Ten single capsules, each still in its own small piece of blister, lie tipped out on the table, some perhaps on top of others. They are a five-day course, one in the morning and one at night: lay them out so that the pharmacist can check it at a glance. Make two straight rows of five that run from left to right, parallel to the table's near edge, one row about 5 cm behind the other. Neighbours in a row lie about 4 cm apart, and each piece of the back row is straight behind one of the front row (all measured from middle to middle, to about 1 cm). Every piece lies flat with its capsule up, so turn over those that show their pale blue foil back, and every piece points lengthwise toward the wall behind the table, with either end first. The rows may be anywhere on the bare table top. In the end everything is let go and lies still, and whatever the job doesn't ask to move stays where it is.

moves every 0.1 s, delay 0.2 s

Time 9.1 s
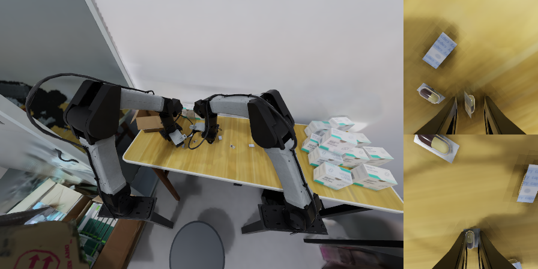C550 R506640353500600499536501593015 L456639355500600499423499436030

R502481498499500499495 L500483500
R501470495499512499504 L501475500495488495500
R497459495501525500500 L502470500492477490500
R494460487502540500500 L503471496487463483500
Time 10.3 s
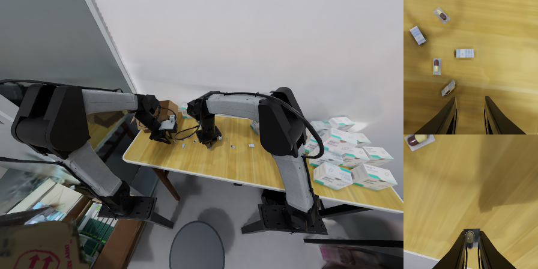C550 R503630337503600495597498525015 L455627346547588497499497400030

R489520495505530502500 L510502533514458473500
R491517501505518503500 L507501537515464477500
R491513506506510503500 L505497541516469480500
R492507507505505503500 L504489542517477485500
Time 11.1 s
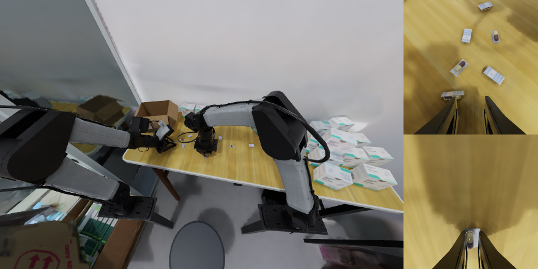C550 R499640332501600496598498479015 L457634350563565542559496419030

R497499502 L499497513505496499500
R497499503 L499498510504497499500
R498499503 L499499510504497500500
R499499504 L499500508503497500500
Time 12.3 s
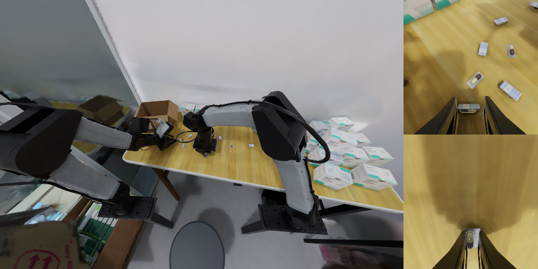C550 R498639333501600499598499479015 L457633355562560551564499423030

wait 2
R500501499500500500524 L500500501499501500514
R501502499500500500524 L500500502499502500514
R501491499500500500515 L500501503499502500508
R501481499 L501499504
R510467501499489500500 L502498505502502499500
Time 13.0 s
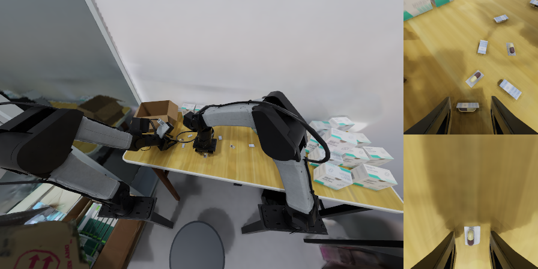C550 R498639333501600499598499479037 L457634355562561550564498423043

R519457502499478500500 L502499505502502499500
R539459503499464500500 L502500505503502499500
R555461507500455500500 L502501505503502499500
R567472509500449501500 L502501504504502499500
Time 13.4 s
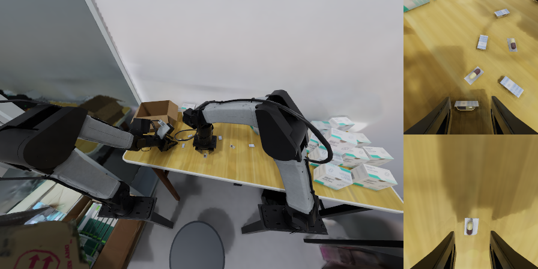C550 R500634333501600498600499491037 L457636355562562549564497423043

R571485507499446499500 L502501503503502499500
R569495506499445499500 L502501502503502499500
R565498508500444500500 L502501502503502499500
R561499510501444502500 L501501501502502499500
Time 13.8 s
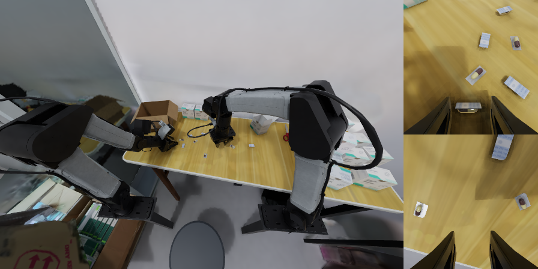C550 R520627337501600498595499532038 L457638355562562549564497423043

R559499512502444503500 L501500500502502499500
R556501512502444503500 L501499500502502499500
R554504511502444503500 L501498500502502499500
R545506508502447503500 L501498500
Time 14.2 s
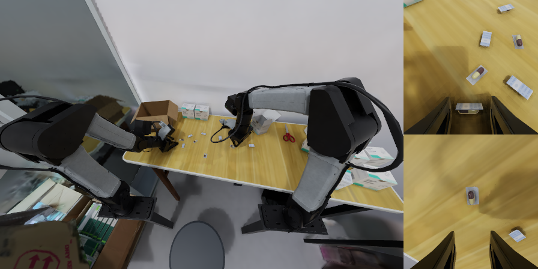C550 R541629341502600496569501572038 L457639356562561549564498423043

R537507505502451503500 L501498500
R522505503502459503500 L501498500
R512504501502466503500
R504501499502477503500
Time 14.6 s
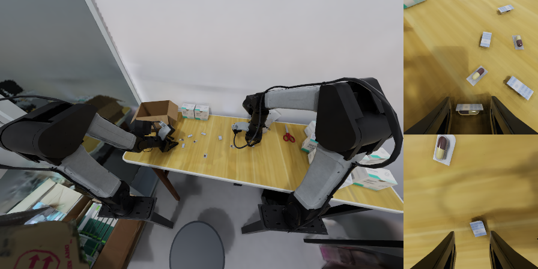C550 R557633344503600496531503595038 L457638356562561550563498423043

R501500496501486502500
R501498495500493502500
R501497495500496502500
R501497494
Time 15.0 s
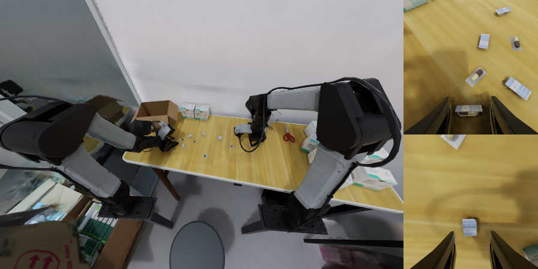C550 R559634346502600499509501600038 L458638356563560549562499422043

R501497494
R500497495
R499496497
R498497498
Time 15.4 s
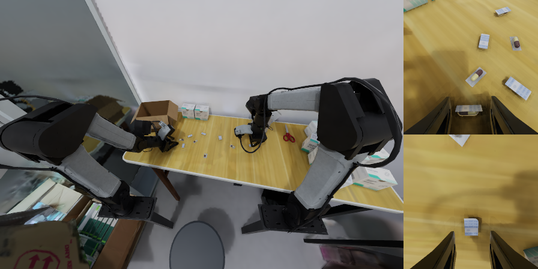C550 R560634345502600498506502600038 L458638356563560549562499422043

R498499498
R499501498
R499501498
hold
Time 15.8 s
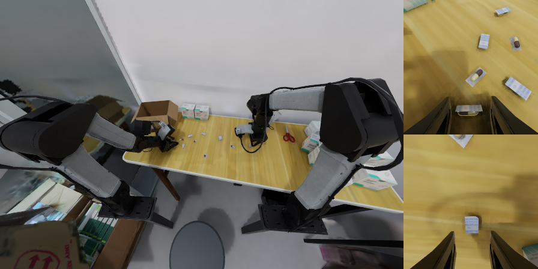C550 R559633345501600499506501600038 L458638356563560549562498422043

hold
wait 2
L500501500500500500494
L500501500500500500494
L500500500500500500488
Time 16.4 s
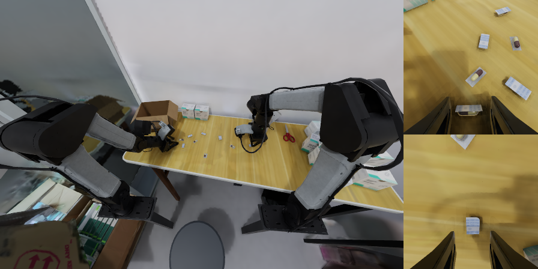C550 R559633345500600499506501600038 L458638356563560549562498422042

L500499500500500500488
L500499501501500500488
L500499501500500500488
L500489500500500500488
